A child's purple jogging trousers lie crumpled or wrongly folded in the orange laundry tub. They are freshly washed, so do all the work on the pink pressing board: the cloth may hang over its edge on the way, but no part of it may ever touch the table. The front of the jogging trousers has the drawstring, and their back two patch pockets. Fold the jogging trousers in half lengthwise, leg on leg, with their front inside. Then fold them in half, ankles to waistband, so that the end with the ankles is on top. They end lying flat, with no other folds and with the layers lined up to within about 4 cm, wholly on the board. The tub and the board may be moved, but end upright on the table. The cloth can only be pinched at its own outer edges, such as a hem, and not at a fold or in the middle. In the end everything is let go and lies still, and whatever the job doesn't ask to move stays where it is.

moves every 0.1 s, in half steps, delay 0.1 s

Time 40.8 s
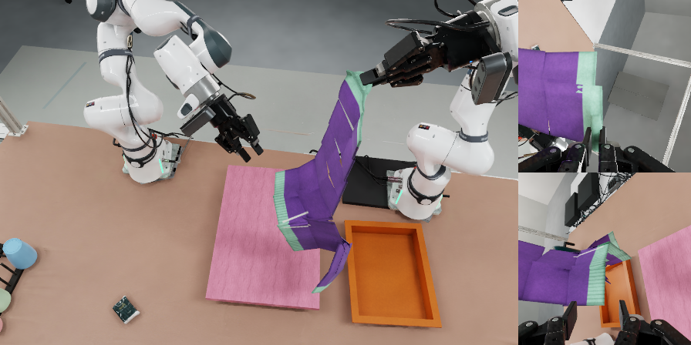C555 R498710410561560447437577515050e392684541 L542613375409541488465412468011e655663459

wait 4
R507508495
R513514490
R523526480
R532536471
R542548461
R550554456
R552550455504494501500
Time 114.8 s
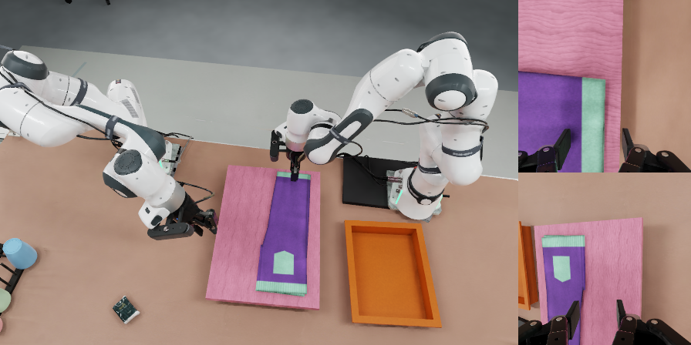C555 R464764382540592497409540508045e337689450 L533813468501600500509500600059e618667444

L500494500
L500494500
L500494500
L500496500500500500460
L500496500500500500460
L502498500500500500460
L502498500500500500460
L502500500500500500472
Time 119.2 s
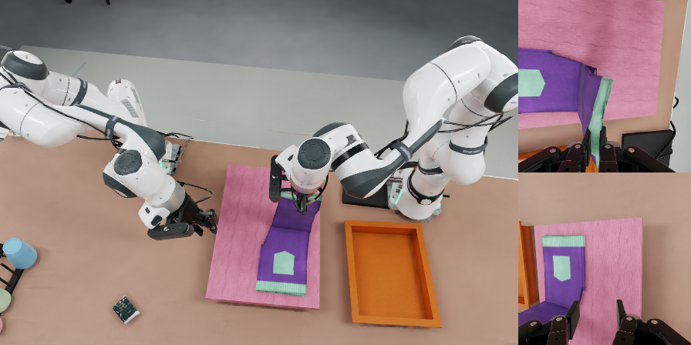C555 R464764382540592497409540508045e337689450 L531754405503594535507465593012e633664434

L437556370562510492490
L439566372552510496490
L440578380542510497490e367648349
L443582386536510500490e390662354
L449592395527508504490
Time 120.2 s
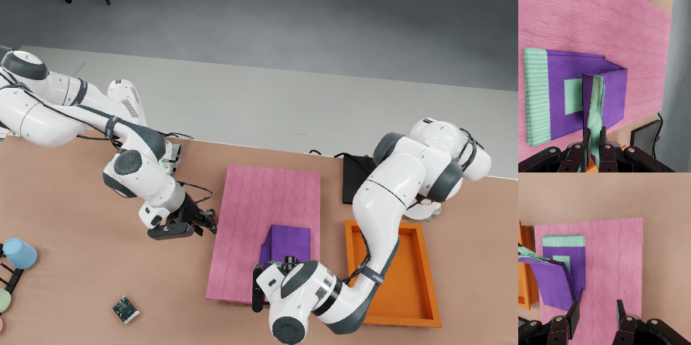C555 R464764382540592497409540509045e337689450 L522785362509573568503431573012e597702395

L475592470507508507490
L478574477507508507490
L482546489507508507490
L485528494505508507490
L488520502505508505490
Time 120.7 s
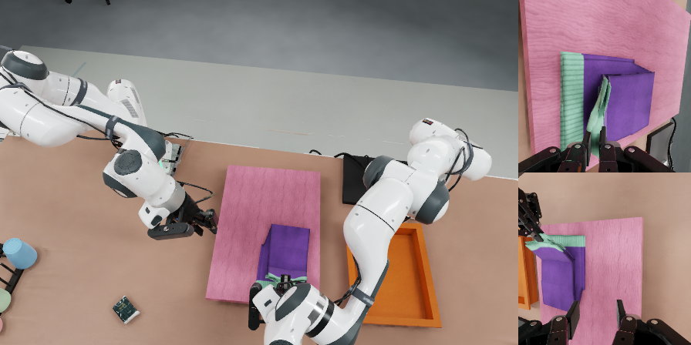C555 R464764382540592497409540509045e337689450 L520798356509572569504431572012e593716389

L489514508507508505490
L491512509507508505490
L491512509507506505490
L491514508505504505490
L490510504
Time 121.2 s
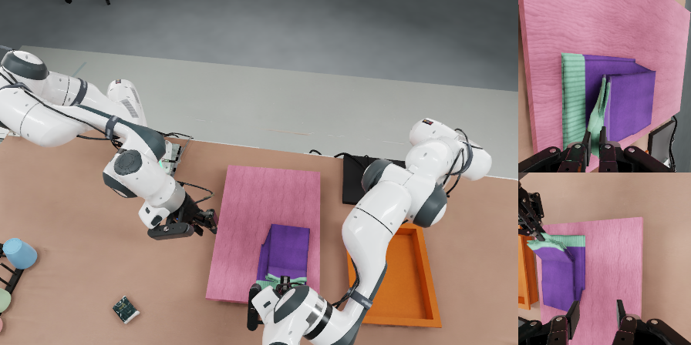C555 R464764382540592497409540509045e337689450 L520799356510571570507430571012e593719388

L492504501
L496496501
L498494498
L502494500
L502496500
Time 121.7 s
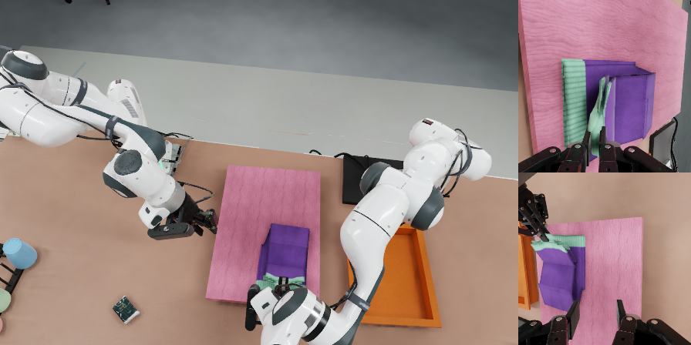C555 R464764382540592497409540509045e337689450 L518800356509570570509429570012e592721387

L504496501
L504498501
L504498501
L504498501
L504498501
L502498502
L503498504
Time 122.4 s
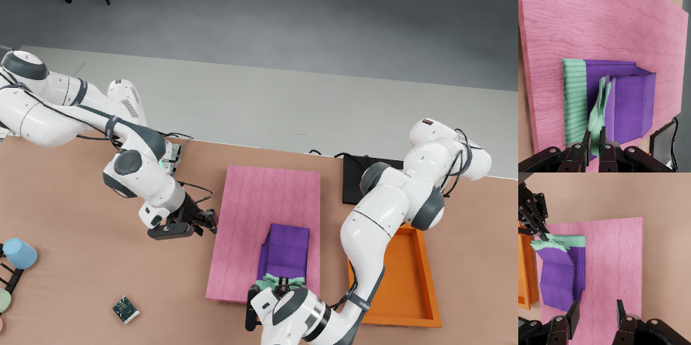C555 R464764382540592497409540509045e337689450 L518800356509571570508429570012e592721387

L503498504500500498538
L503500504500500498538
L500500502500500498538
L500502500500502500527
L498502500500502500514
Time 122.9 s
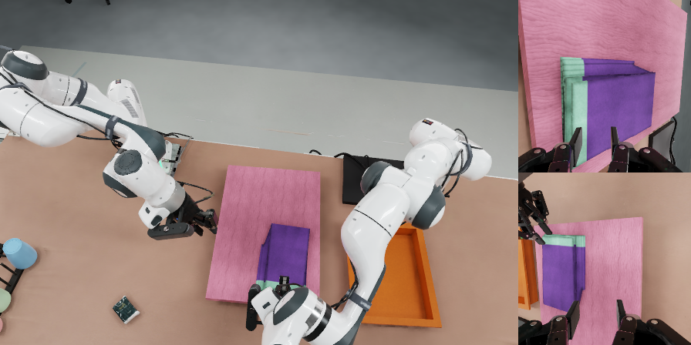C555 R464764382540592497409540509045e337689450 L519800356509570571508429570041e593720387

hold
hold
hold
hold
L499502496
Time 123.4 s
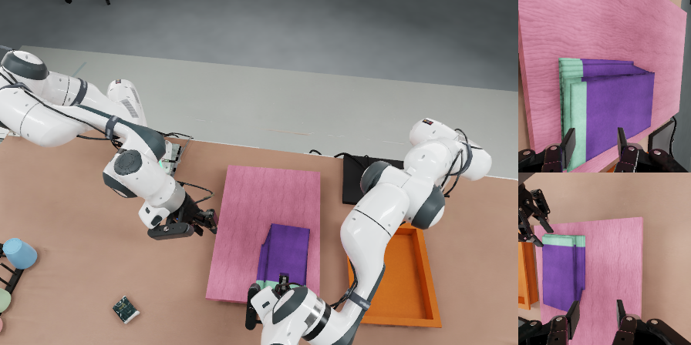C555 R464764382540592497409540509045e337689450 L519800357509570571508429570049e592720388

L499502496
L499502496
L499502496
L499504496
L499504496
L498500486488500500500
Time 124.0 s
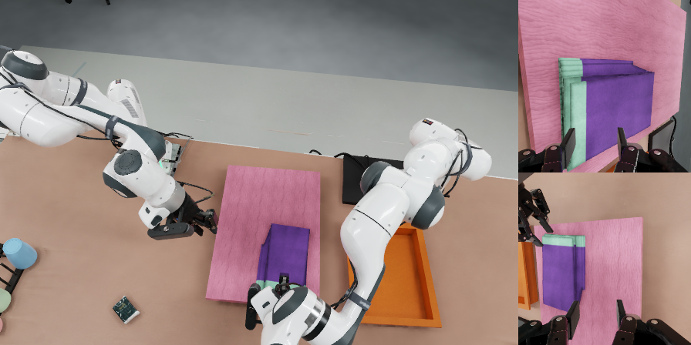C555 R464764382540592497409540509045e337689450 L519800356510570571509429570049e592720388

L498494474478500501500
L496480452456500505500
L502466439438500506500
L550426447436500506500
L600388468444502503500
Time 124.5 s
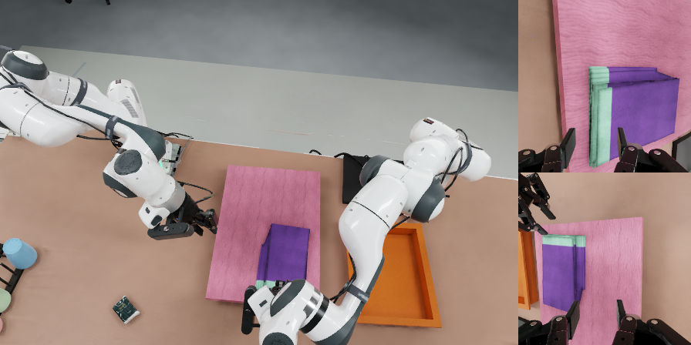C555 R464764382540592497409540509045e337689450 L515800347506583555510445583049e593713392

L648364490454502501500
L675358506462500502500
L673376519468500503500
L659396529470502505500
L625428535476502504500
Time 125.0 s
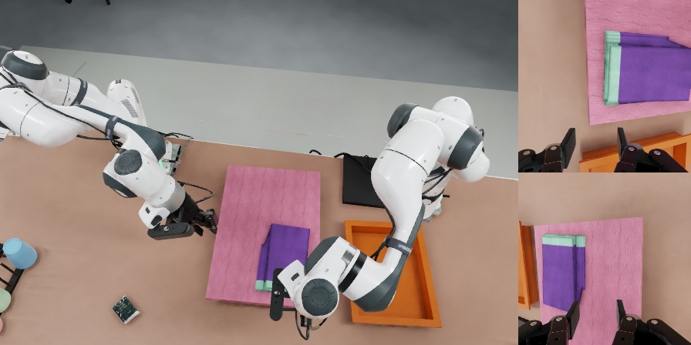C555 R464764382540592497409540509045e337689450 L535774338504596529510471595049e606682407

L597452535480504503500
L562480531486504500500
L536500525490504500500
L519512519491504497500
L512516514493504497500
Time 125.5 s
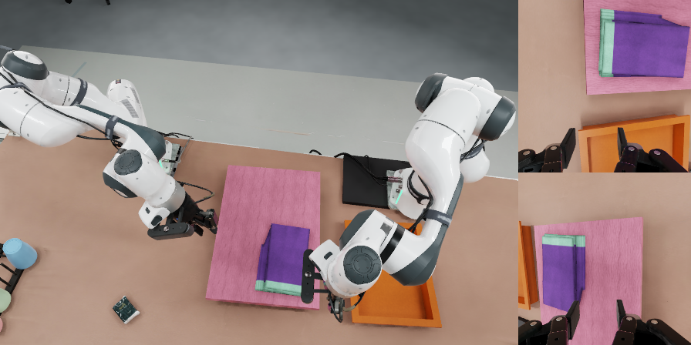C555 R464764382540592497409540509045e337689450 L548764340501598522511478597049e621670417

L510512513493504497500
L510508511493502497500
L510504511
L510500513
L508498509
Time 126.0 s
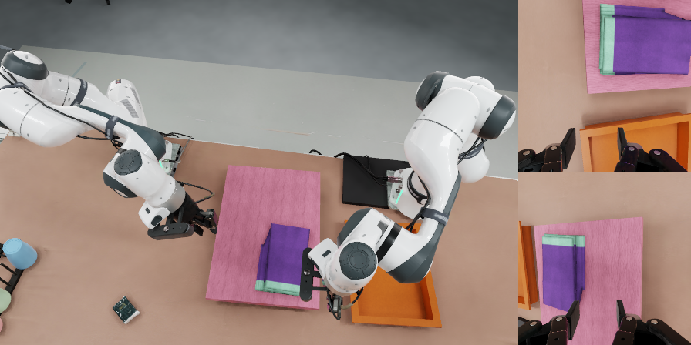C555 R464764382540592497409540509045e337689450 L549766341503598519513480597049e621670418

L505496505
hold
hold
L498502498
L498504498
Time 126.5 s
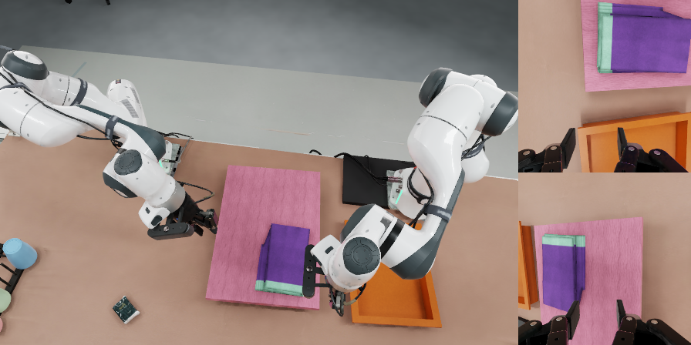C555 R464764382540592497409540509045e337689450 L550766342503598519512481597049e623669420

L497502496
L497502496
L497502496
L497502496
L497502496
L497502496
L497502496
L497502496
L495502497
L497500496
L498498498
L498498498
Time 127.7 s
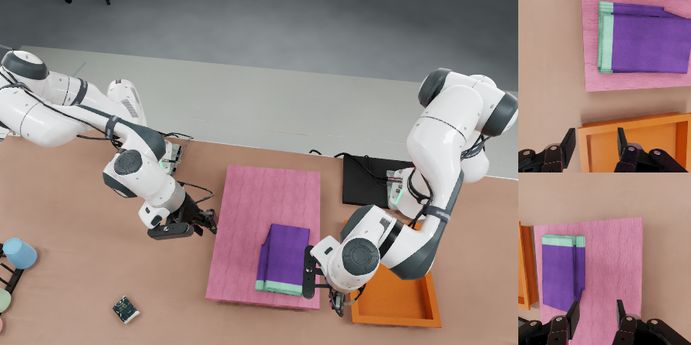C555 R464764382540592497409540509045e337689451 L550766342503598519511481598049e622669420

hold
hold
hold
hold
hold
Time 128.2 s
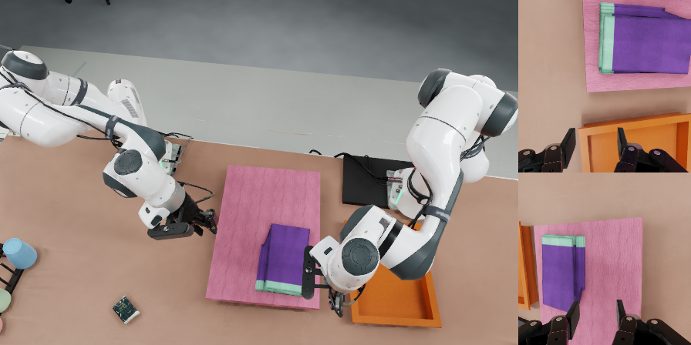C555 R464764382540592497409540509045e337689451 L549766342503598518511481598049e622669419

done
